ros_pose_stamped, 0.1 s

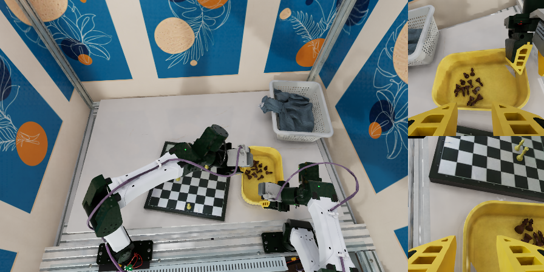R 138 -210 124, 26 69 -67, 96 -15 23, 35. L 223 -134 231, 9 -80 -59, -96 9 -26, 26. Camera -138 4 954, 55 -1 -83, -5 -100 -2
right_pose: {position: {x: 0.1380, y: -0.2099, z: 0.1238}, orientation: {x: -0.664, y: -0.629, z: -0.364, w: 0.174}}
right_gripper: {position: 0.0352}
left_pose: {position: {x: 0.2229, y: -0.1336, z: 0.2314}, orientation: {x: 0.556, y: -0.698, z: 0.382, w: 0.241}}
left_gripper: {position: 0.0261}

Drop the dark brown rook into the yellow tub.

right_pose: {position: {x: 0.1347, y: -0.2101, z: 0.1310}, orientation: {x: -0.664, y: -0.630, z: -0.362, w: 0.175}}
right_gripper: {position: 0.0365}
left_pose: {position: {x: 0.2228, y: -0.1335, z: 0.2312}, orientation: {x: 0.556, y: -0.698, z: 0.381, w: 0.241}}
left_gripper: {position: 0.0269}
